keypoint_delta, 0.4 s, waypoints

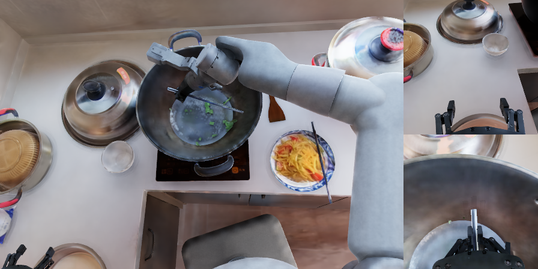R -169 743 410, -53 82 22, 39 0 92, 6. L -492 665 -42, 6 57 82, 100 -1 -6, 70. Camera 874, -12 93 34, 99 13 0

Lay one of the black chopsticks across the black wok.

R500506500501501505497501494
